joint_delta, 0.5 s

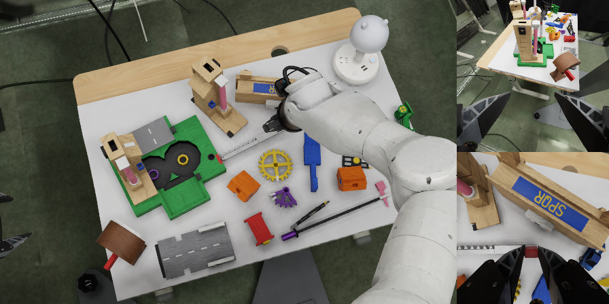R joints -28 -49 -10 -58 94 38 -8, 496 -293 71, 25 6 -97, 22 -98 0, 22. L joints 77 -26 -68 -81 -16 5 -70, 389 319 221, 17 -60 -78, -96 -27 0, 80. Camera 83 -37 1230, 31 -8 -95, -26 -96 0

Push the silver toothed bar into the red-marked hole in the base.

R498499506481513502473478
